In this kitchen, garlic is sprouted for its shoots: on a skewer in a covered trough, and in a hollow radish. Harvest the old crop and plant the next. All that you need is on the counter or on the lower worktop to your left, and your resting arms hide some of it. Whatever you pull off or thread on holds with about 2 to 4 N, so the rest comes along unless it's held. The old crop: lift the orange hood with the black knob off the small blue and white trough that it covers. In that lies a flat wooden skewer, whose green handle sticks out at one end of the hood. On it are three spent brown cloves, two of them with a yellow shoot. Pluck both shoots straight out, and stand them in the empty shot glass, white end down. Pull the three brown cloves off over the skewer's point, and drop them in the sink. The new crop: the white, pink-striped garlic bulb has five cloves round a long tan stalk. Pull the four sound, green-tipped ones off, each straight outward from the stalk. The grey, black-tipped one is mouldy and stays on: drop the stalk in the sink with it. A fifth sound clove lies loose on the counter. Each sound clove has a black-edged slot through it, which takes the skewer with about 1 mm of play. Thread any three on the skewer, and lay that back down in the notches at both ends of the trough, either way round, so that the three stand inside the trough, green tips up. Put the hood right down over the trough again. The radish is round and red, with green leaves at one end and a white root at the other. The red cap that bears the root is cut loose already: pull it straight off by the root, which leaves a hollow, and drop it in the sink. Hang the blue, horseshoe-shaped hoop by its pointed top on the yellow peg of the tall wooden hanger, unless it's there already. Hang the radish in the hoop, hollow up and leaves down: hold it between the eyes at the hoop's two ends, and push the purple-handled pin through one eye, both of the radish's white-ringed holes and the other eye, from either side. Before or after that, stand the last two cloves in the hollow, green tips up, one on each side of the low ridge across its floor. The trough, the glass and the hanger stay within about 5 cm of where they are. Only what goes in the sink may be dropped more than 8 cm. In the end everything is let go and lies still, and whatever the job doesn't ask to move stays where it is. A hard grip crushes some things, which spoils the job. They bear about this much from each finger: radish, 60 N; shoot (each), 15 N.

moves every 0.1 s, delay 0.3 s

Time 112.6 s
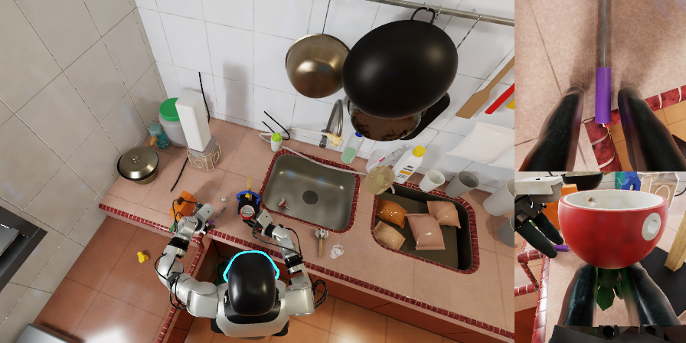C557 R491763363419519556558505581017e543755295 L452781362531588537577500436027e431733304

hold
hold
L501500500500500500473
L500500500500500500473
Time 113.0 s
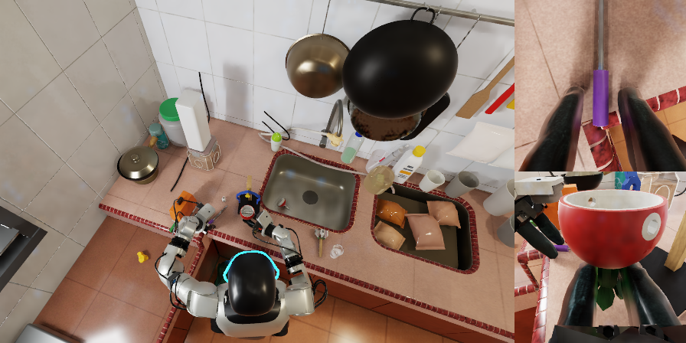C557 R491763363419519556558505581017e543755295 L453781362531588536577500436027e431733304

L500500500500499500488
L500500500500500500489
L500500500499500500489
L500500500499500500489
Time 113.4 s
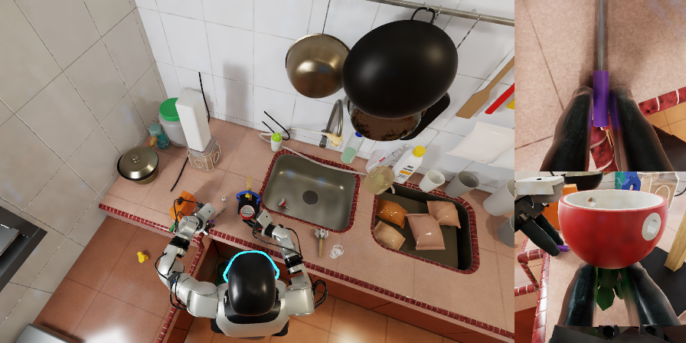C557 R491763363419519556558505581017e543755295 L453781362531588536577500436012e431733304

L499496500
L500493499
L500484500502502500490
L500478502504503500490
